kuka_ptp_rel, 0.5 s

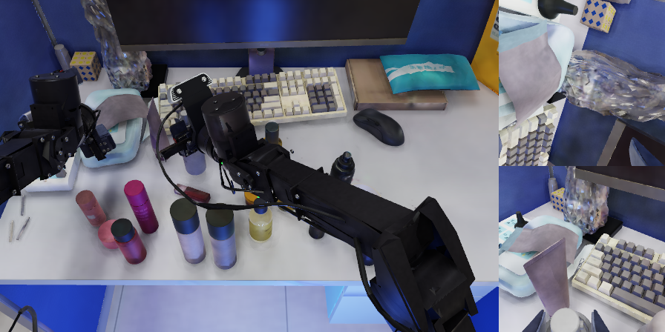R joints 40 132 109 7 2 0, 516 141 171, 73 60 -33, 63 -77 0, 32. L joints 0 107 77 2 -12 -107, 553 333 161, 85 18 -49, 42 31 85, 87. Camera 5 -2 710, 60 3 -80, 4 -100 -1

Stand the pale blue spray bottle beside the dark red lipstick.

R: PTP_REL {A1 -4.76, A2 -3.27, A3 -3.16, A4 -2.14, A5 -24.09, A6 -7.75}
R: GRIP(0.0)
L: GRIP(87.7)
